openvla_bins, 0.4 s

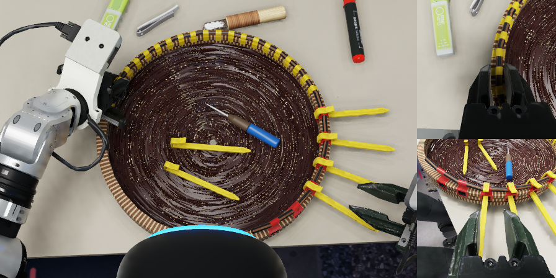R 194 76 814, -83 -25 50, 44 -84 31, 25. L -126 -81 909, 37 -36 86, 88 44 -19, 14. Camera 864, -1 -36 -93

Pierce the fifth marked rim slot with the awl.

101 96 131 127 128 110 78 125 134 126 127 123 117 0
